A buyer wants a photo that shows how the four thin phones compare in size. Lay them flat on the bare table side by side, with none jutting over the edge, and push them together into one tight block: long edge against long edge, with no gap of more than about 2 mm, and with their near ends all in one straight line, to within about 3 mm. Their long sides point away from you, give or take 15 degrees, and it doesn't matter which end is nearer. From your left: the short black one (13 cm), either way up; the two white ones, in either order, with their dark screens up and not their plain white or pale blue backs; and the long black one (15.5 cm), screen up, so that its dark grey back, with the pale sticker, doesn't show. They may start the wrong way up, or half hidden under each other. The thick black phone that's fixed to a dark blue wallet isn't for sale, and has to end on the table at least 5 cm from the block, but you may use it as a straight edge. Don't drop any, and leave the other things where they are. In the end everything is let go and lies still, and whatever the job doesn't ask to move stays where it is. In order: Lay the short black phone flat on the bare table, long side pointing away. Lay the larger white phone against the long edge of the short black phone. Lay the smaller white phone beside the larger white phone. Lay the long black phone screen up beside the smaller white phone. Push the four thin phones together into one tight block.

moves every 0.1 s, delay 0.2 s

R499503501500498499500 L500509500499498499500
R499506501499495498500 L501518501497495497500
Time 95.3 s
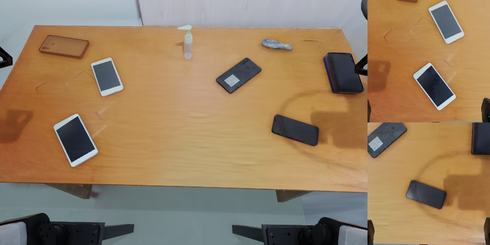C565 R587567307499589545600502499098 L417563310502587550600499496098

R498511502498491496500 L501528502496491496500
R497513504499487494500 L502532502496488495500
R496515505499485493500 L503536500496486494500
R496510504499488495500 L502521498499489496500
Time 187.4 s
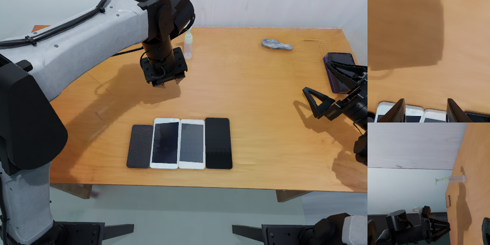C565 R582598328439502579499600497094 L491617333510599513596487524025

L501497451501510499484
L501497452501510498493
L501497452501509498500
L501499452501509498500
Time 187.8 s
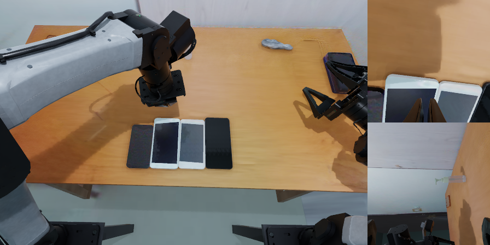C565 R582598328439502579499600497094 L490619318510599510598488514007

L501500453501508498500
L500501452501507498500
L500502453501506498500
L499503453501505498500
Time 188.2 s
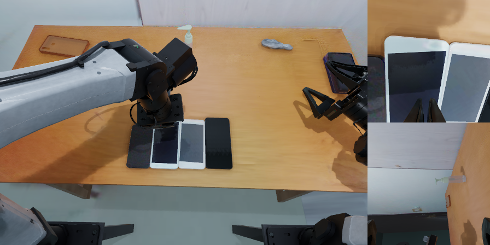C565 R582598328439502579499600497094 L490622304511599509599489505007

L499504454501504499500
L498505457500503499500
L498505464500502499500
L498503472
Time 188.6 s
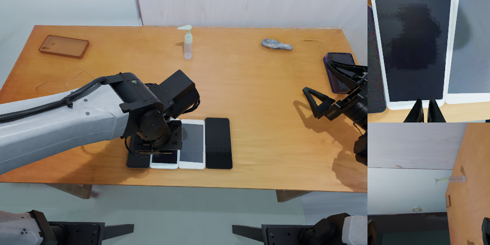C565 R582598328439502579499600497094 L490625289511599507599489497007

L497505478501500500500
L497506483500500500500
L496506487500500501500
L496505489
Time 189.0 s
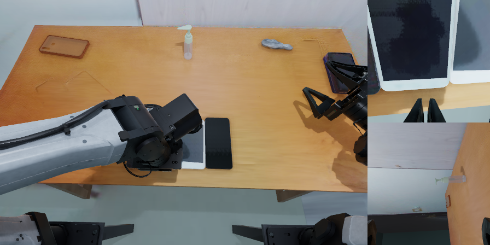C565 R582598328439502579499600497094 L489628282509599505599491496007

L497506489500500501500
L496506489
L496506492500500502500
L495509493499500503500
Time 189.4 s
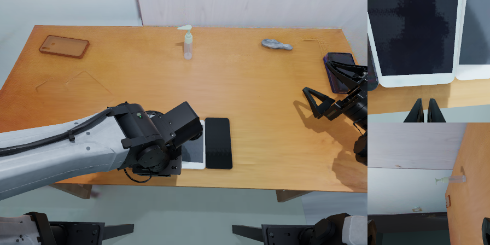C565 R582598328439502579499600497094 L489629280509600504600492495007

L495509494499499503500
L496509494499499503500
L496507494
L496505494
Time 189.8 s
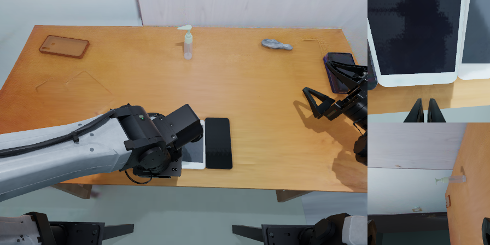C565 R582598328439502579499600497094 L489630280507600503600493495007

L497504494
L497504494
L497504495
L496504495
L496504495
L496504495
L496504495
L496504495
L497504495
L498502497
hold
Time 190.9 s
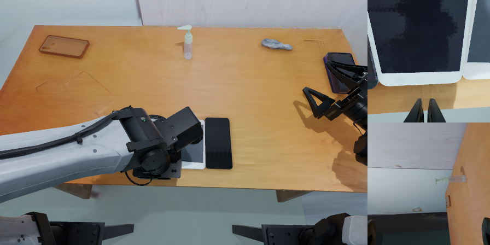C565 R582598328439502579499600497094 L488631278505600502600495496007

hold
hold
L499503500500500501500
L498506499500500502500
L499506499
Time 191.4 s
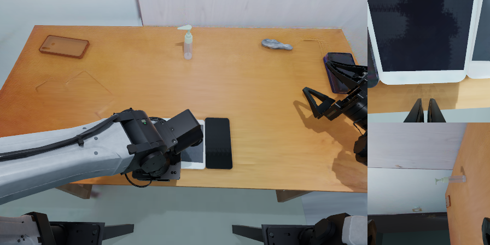C565 R582598328439502579499600497094 L487632278505600502600495496007

L498509499498500503500
L497510498498500504500
L497510499498500503500
L498508499498500503500
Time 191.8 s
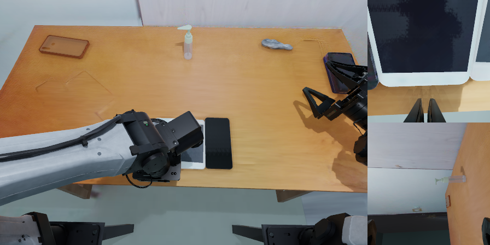C565 R582598328439502579499600497094 L487633278503600502600497496007

L498508499498500503500
L498506499
L499503500
hold
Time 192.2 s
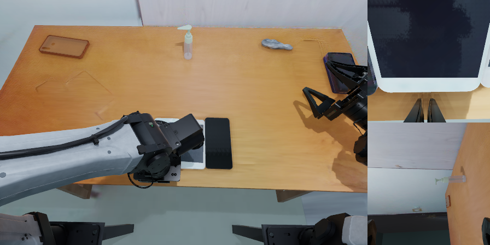C565 R582598328439502579499600497094 L486636277500600500600500496007

hold
hold
hold
hold
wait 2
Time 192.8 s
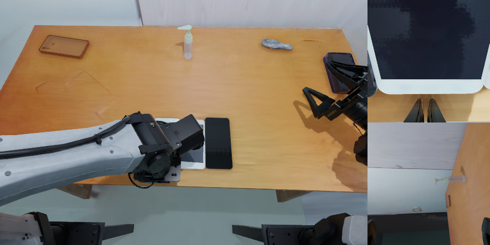C565 R582598328439502579499600497094 L486636277500600499600500496007

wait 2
L501499503
L501499505501501499500
L501499506
L501498507501501498500
L501498506
L501499506
L502498504
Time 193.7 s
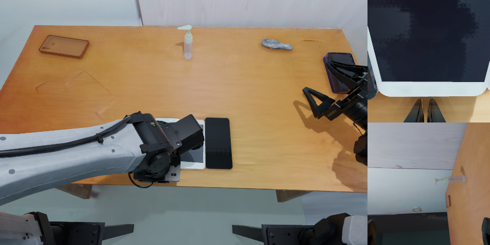C565 R582598328439502579499600497094 L486637278499600499600501496007

L502498504
L502498503
L502498504
L502498504
L502498503
L502498504
L502498504
L502498503
L502498503
L502499504
L502498504
L502498504
L502498503
L502498503
L502498503
L502498503
L502498504
L502498503
L501498503
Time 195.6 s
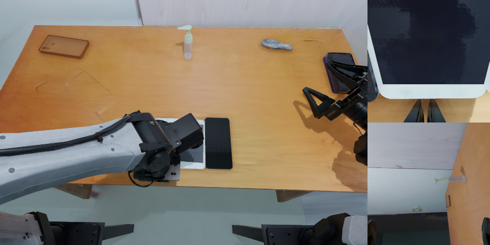C565 R582598328439502579499600497094 L486637278500600499600500495007

L502498502
L502499502
L502498502
L502498502
L501499501
L501499503
L501498504501499499500
L501498504
L501498503
L501498503
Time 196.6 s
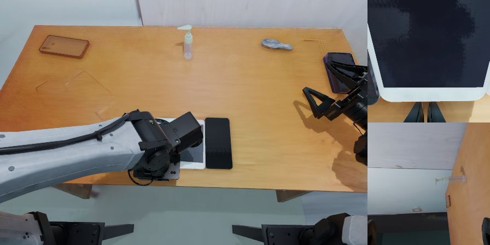C565 R582598328439502579499600497094 L486637279500600500600500496007

L501498503
L501499503
L502498502
L501499502
L501499502
L501498502
L501498502
L501498502
L501499502
L501499502
L501499502
L501499502
L501499502
L501498501
L501499501
hold
hold
hold
hold
hold
hold
hold
hold
hold
L500499501
L500499502
L500499501
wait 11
L500499495499500501500
L500499489498500502500
L503488491501500498500
L506477495504499494500
L506474497504500492500
L503478497504500493500
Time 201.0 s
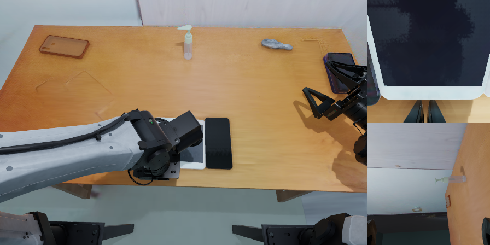C565 R582598328439502579499600497094 L486635279502600501600498497007

L489484496503501495500
L477485497504501495500
L465493495503501497500
L462503495
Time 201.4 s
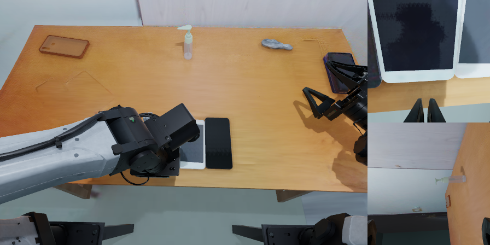C565 R582598328439502579499600497094 L487625281513599509599487497007

L466510493499503503500
L473511493499504503500
L480514492497504504500
L484516491496504504500
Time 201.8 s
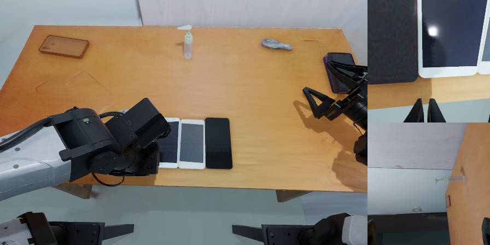C565 R582598328439502579499600497094 L477624282514598512599486498007

L486517490495503505500
L487518489495503505500
L488518490495502505500
L488520489494502506500
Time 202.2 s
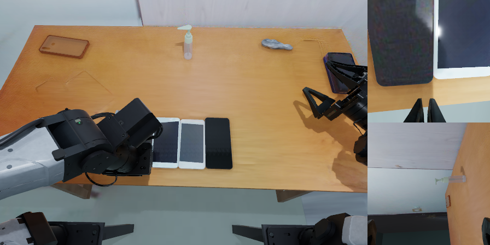C565 R582598328439502579499600497094 L474626282513598512599487496007

L490520489493502506500
L491520489493502506500
L491517490494502505500
L492514490495501504500
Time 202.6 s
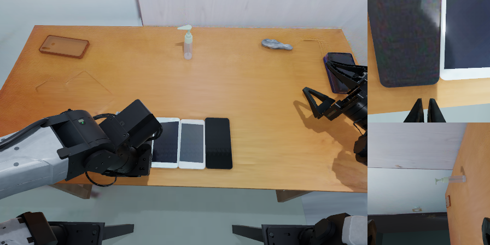C565 R582598328439502579499600497094 L473628281510599510599490496007

L493513490495501504500
L493513490495501504500
L493513490495501504500
L493512490496501503500
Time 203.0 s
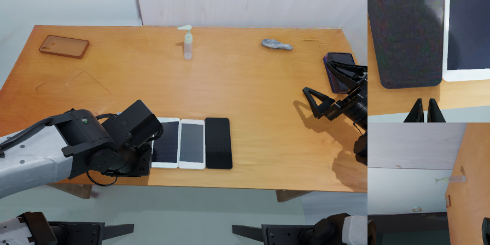C565 R582598328439502579499600497094 L473628281510599509599491496007

L493512490496501503500
L494510491496501503500
L496509493497501502500
L496508493497501502500
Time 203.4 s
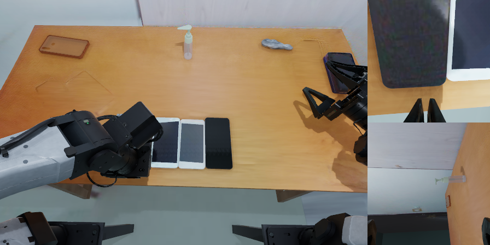C565 R582598328439502579499600497094 L472629280508599508600492496007

L496508493497501502500
L496508493497501502500
L496508493497501502500
L496508493497501502500
L497507494497501502500
L498504495
L500502497
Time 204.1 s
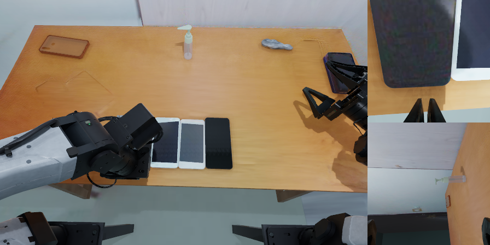C565 R582598328439502579499600497094 L471631280507600506600494496007

L500501497
L500501497
L500501497
L500501497
L500501497
L500501497
L500501497
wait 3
L498504498498500501500
L497507498497500502500
L498507498497500502500
L498507498498500503500
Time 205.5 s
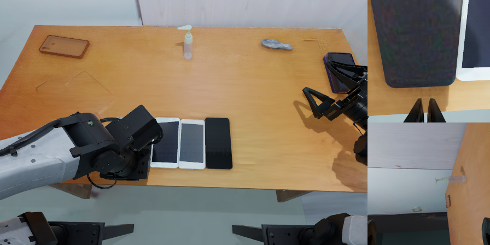C565 R582598328439502579499600497094 L470632279505600505600495496007

L498507498498500503500
L498507498498500503500
L498507498498500502500
L498506499498500502500
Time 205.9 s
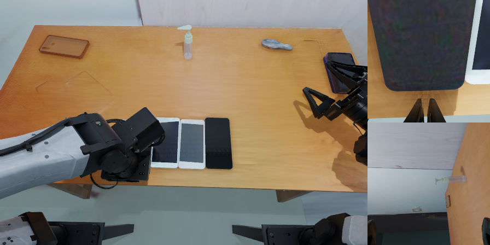C565 R582598328439502579499600497094 L469635278502600501600498496007

L499504500
hold
hold
hold
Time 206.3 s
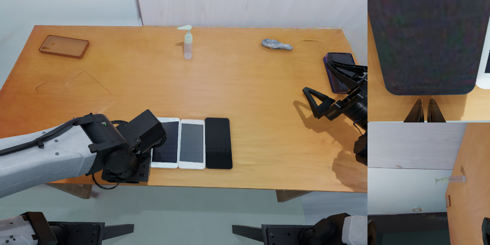C565 R582598328439502579499600497094 L469636277499600499600501496007

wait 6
L501499503
L501499505501500499500
L501499508502500498500
L500498510502499498500
L499498507
L500498504
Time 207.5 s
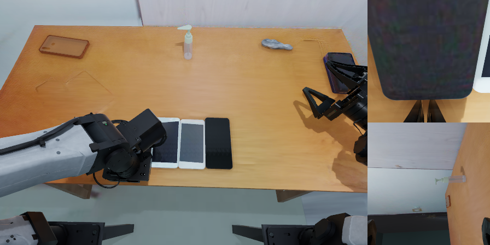C565 R582598328439502579499600497094 L469637279501600501600499495007

L501498503
L501498503
L501498503
L501498503
L501498503
L501498503
L501498503
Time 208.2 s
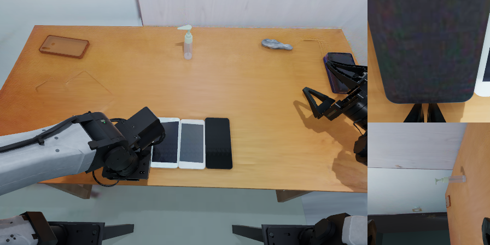C565 R582598328439502579499600497094 L469637279501600500600499495007

L501498503
L501498502
L502498502
L502498502
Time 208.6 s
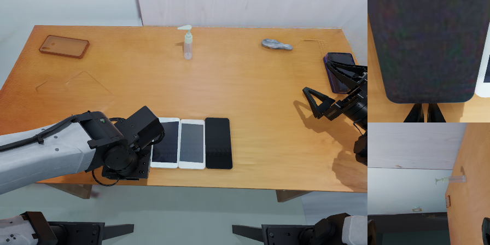C565 R582598328439502579499600497094 L469636279501600500600499496007

L502498502
L502498502
L502498502
L502499502
hold
hold
hold
L500500501
L499500502
L499500502
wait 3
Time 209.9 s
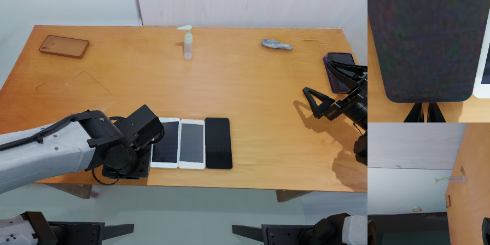C565 R582598328439502579499600497094 L469636280502600501600499496007

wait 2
L499500494499499501500
L499500488498499503500
L502491491501499499500
L504483496504499495500
L505478500507499493500
L504477500507499493500
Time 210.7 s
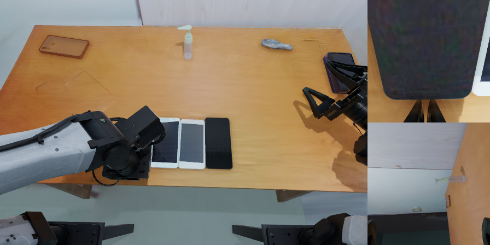C565 R582598328439502579499600497094 L469635280503600502600497496007

L496472506507499494507
L489466512509499495507
L476460525510499498526
L466459534511500502523
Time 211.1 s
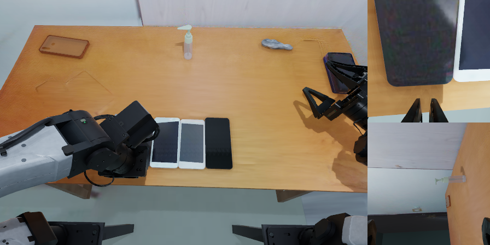C565 R582598328439502579499600497094 L469627282510599509599490497013

L458461539511501506534
L456462539510503507524
L456462538510504508532
L458463536510505508522
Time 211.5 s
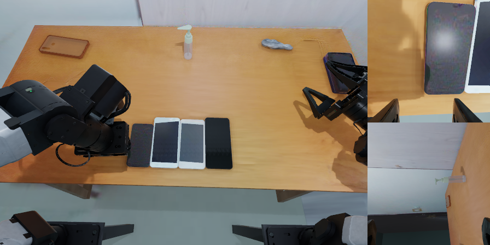C565 R582598328439502579499600497094 L457615295507598518600492502059

L467472526507505507518
L476481517504505506509
L487493506501505505500
L494498500499504504500
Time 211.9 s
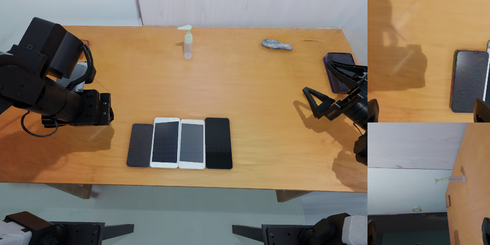C565 R582598328439502579499600497094 L446604306503596528600497501088

L497500497499502503500
L498500497
L498500497
L498500497
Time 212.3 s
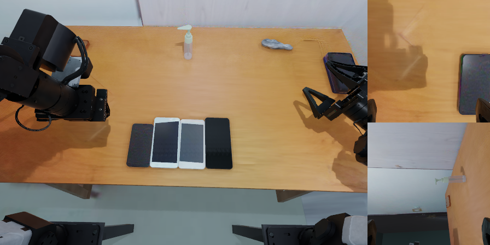C565 R582598328439502579499600497094 L445604307502596528600499498088

L499500496
L499500496
L499500497
L499500497
L499500497
L499500497
L499500497
L499500497
L500500498
hold
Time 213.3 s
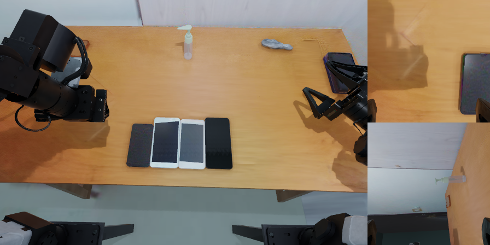C565 R582598328439502579499600497094 L445604307501596528600500498088

hold
hold
hold
hold
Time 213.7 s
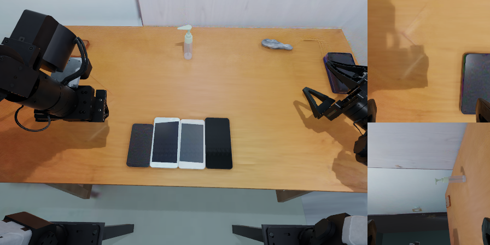C565 R582598328439502579499600497094 L445604307500596528600500498088

hold
hold
hold
hold
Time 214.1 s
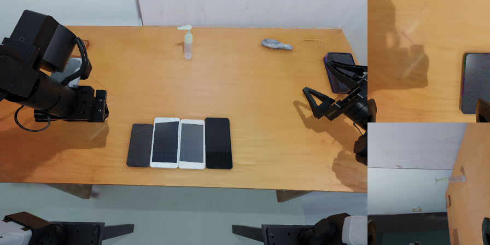C565 R582598328439502579499600497094 L445604307500596528600500498088

hold
hold
hold
hold
